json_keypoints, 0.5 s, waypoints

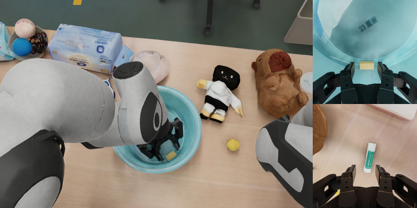R 336 -288 110, -12 -5 -99, -81 -57 13, 38. L 287 21 34, -35 -35 -87, 70 -71 0, 45. Camera 142 27 1020, 27 5 -96, 18 -98 0
{"right": {"points": [349.8, -281.5, 229.3, 359.1, -271.2, 106.6, 312.4, -304.5, 113.9]}, "left": {"points": [329.3, 62.8, 137.5, 309.7, -2.4, 33.5, 263.9, 43.7, 33.6]}}

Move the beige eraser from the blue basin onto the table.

{"right": {"points": [351.9, -281.1, 257.7, 358.0, -251.4, 137.9, 314.6, -290.3, 140.3]}, "left": {"points": [327.3, 59.8, 130.4, 294.0, 8.6, 26.4, 276.3, 26.1, 26.4]}}
